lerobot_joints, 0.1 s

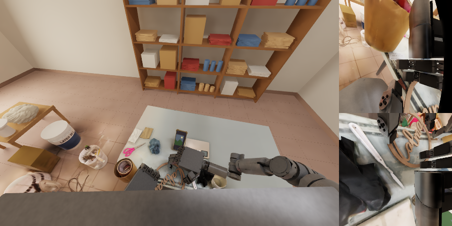R joints 142 -85 -64 37 -91 -68 16, 249 -70 25, -15 10 -98, -93 -36 10, 91, tips -105 -30 155, -156 -123 150, -136 -147 147, -51 -80 43, -34 -101 43. L joints -91 -99 16 38 98 -79 77, 212 138 6, 31 31 -90, 93 9 36, 13, tips -108 64 135, -106 83 126, -75 91 130, -47 84 41, -28 103 41. Torso joints 28. Base. Camera 35 -1 808, 68 0 -74, -2 -100 -1
{"right_j1.pos": 141.8, "right_j2.pos": -84.5, "right_j3.pos": -63.8, "right_j4.pos": 36.7, "right_j5.pos": -90.9, "right_j6.pos": -67.7, "right_j7.pos": 15.8, "right_grip.pos": 56, "right_thumb_x.pos": -104.6, "right_thumb_y.pos": -30.0, "right_thumb_z.pos": 155.3, "right_index_x.pos": -155.7, "right_index_y.pos": -123.1, "right_index_z.pos": 150.2, "right_middle_x.pos": -136.4, "right_middle_y.pos": -146.5, "right_middle_z.pos": 146.7, "right_ring_x.pos": -51.2, "right_ring_y.pos": -80.0, "right_ring_z.pos": 42.6, "right_little_x.pos": -34.3, "right_little_y.pos": -101.1, "right_little_z.pos": 42.9, "left_j1.pos": -91.3, "left_j2.pos": -99.5, "left_j3.pos": 16.5, "left_j4.pos": 37.9, "left_j5.pos": 98.1, "left_j6.pos": -78.5, "left_j7.pos": 76.9, "left_grip.pos": 8, "left_thumb_x.pos": -108.3, "left_thumb_y.pos": 64.2, "left_thumb_z.pos": 134.8, "left_index_x.pos": -105.7, "left_index_y.pos": 83.1, "left_index_z.pos": 125.9, "left_middle_x.pos": -74.8, "left_middle_y.pos": 91.0, "left_middle_z.pos": 130.3, "left_ring_x.pos": -46.6, "left_ring_y.pos": 83.6, "left_ring_z.pos": 40.8, "left_little_x.pos": -28.5, "left_little_y.pos": 103.5, "left_little_z.pos": 40.5, "t1.pos": 27.8, "forward.pos": 0.0, "left.pos": 0.0, "turn_left.pos": 0.0}

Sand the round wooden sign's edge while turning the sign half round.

{"right_j1.pos": 140.8, "right_j2.pos": -85.3, "right_j3.pos": -64.5, "right_j4.pos": 34.0, "right_j5.pos": -90.9, "right_j6.pos": -68.3, "right_j7.pos": 17.3, "right_grip.pos": 55, "right_thumb_x.pos": -104.7, "right_thumb_y.pos": -30.3, "right_thumb_z.pos": 155.1, "right_index_x.pos": -155.7, "right_index_y.pos": -123.2, "right_index_z.pos": 150.8, "right_middle_x.pos": -136.5, "right_middle_y.pos": -146.6, "right_middle_z.pos": 146.3, "right_ring_x.pos": -51.3, "right_ring_y.pos": -80.0, "right_ring_z.pos": 42.1, "right_little_x.pos": -34.3, "right_little_y.pos": -101.1, "right_little_z.pos": 42.8, "left_j1.pos": -91.3, "left_j2.pos": -99.2, "left_j3.pos": 16.5, "left_j4.pos": 38.8, "left_j5.pos": 98.1, "left_j6.pos": -78.0, "left_j7.pos": 77.7, "left_grip.pos": 6, "left_thumb_x.pos": -108.6, "left_thumb_y.pos": 63.7, "left_thumb_z.pos": 135.3, "left_index_x.pos": -106.3, "left_index_y.pos": 83.8, "left_index_z.pos": 126.4, "left_middle_x.pos": -74.5, "left_middle_y.pos": 90.7, "left_middle_z.pos": 130.0, "left_ring_x.pos": -47.0, "left_ring_y.pos": 83.8, "left_ring_z.pos": 39.9, "left_little_x.pos": -28.6, "left_little_y.pos": 103.6, "left_little_z.pos": 40.1, "t1.pos": 27.8, "forward.pos": 0.0, "left.pos": 0.0, "turn_left.pos": 0.0}
